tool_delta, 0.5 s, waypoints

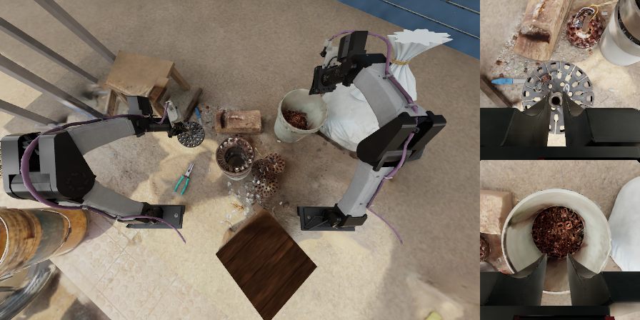R 348 540 463, -7 83 55, 99 0 13, 30. L -265 608 309, 74 59 32, 33 9 -94, 15. Camera 884, 0 97 24, 100 0 0

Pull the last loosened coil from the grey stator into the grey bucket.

R497499505500499500501 L438520531490506494485
